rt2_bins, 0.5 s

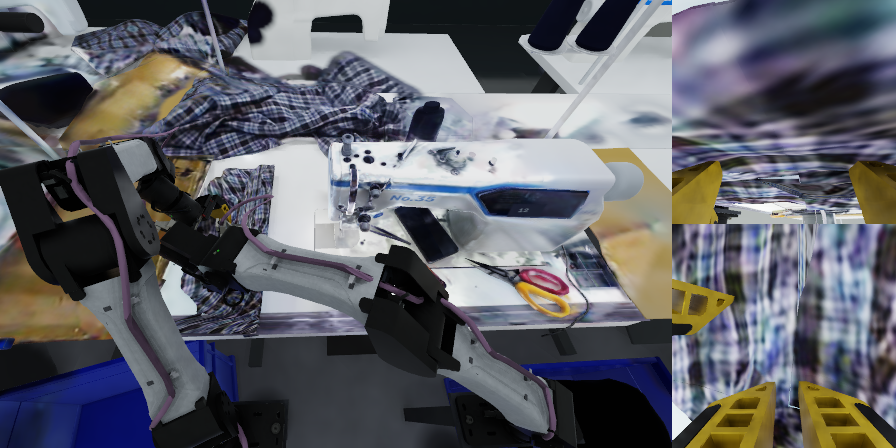R 272 277 24, 37 27 -89, 12 -96 -24, 14. L 373 327 22, -7 -45 -89, 99 -16 1, 80. Camera 17 78 577, 57 -4 -82, -4 -100 3

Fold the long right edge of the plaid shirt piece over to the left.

0 124 110 123 110 135 126 255 128 128 128 129 128 128 40
